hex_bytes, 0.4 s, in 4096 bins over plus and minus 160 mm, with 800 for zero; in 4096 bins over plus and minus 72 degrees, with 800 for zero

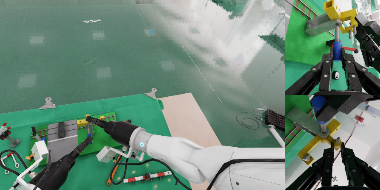R -148 595 345, -77 41 49, -54 -82 -16, 14. L -147 631 274, 36 41 84, 51 -84 19, 16. Camera 742, 7 77 63, 100 -9 0

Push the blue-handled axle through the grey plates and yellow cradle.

803801802800800800FFF8247F58298028007FCFFD
